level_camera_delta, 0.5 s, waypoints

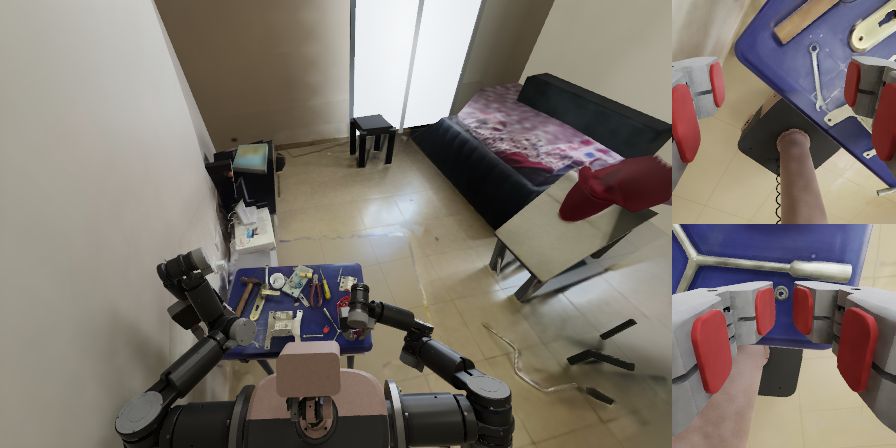R 52 1208 432, 0 100 1, 99 0 11, 22. L -487 1061 414, 2 100 1, 74 -2 67, 106. Camera 1225, -2 74 67, 100 3 0

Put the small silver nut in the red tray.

R499502498499500501508 L499499501500500500500
